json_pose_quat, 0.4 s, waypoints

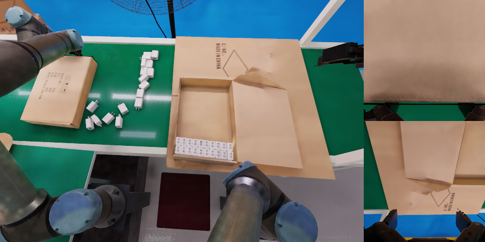R 377 -356 427, 48 2 -87, -1 100 2, 88. L 708 629 35, 28 -1 -96, 2 100 0, 88. Camera 70 -6 778, 37 4 -93, 6 -100 -2
{"right": {"position": [0.377, -0.356, 0.427], "rotation": [0.250, 0.000, 0.968, 0.012], "gripper": 0.088}, "left": {"position": [0.708, 0.629, 0.035], "rotation": [0.139, 0.011, 0.990, -0.002], "gripper": 0.088}}

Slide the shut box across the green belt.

{"left": {"position": [0.646, 0.630, 0.040], "rotation": [0.140, 0.011, 0.990, -0.002]}}
